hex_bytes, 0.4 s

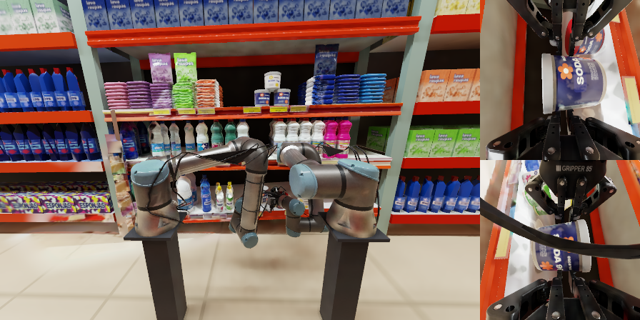R 190 516 1070, -30 19 94, 4 -98 21, 16. L 73 511 1090, 23 22 95, -5 98 -21, 15. Camera 277, -1 25 97, 100 2 0

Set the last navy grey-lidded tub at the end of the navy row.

88CA7254B8027FB80AD3E8E758E568800800800D2C
